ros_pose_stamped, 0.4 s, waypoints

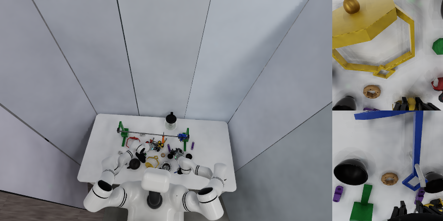R 409 -109 49, 62 18 -77, -28 96 0, 24. L 437 26 19, 38 -34 -86, 67 74 0, 15. Camera -103 -35 1409, 54 1 -84, 6 -100 3
right_pose: {position: {x: 0.4087, y: -0.1092, z: 0.0485}, orientation: {x: -0.135, y: 0.930, z: 0.050, w: 0.339}}
right_gripper: {position: 0.0235}
left_pose: {position: {x: 0.4371, y: 0.0261, z: 0.0185}, orientation: {x: 0.347, y: 0.901, z: -0.093, w: 0.245}}
left_gripper: {position: 0.0149}

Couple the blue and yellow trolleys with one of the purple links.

right_pose: {position: {x: 0.4088, y: -0.1094, z: 0.0483}, orientation: {x: -0.134, y: 0.930, z: 0.050, w: 0.339}}
right_gripper: {position: 0.0228}
left_pose: {position: {x: 0.4351, y: 0.0290, z: 0.0420}, orientation: {x: 0.362, y: 0.894, z: -0.090, w: 0.246}}
left_gripper: {position: 0.0000}
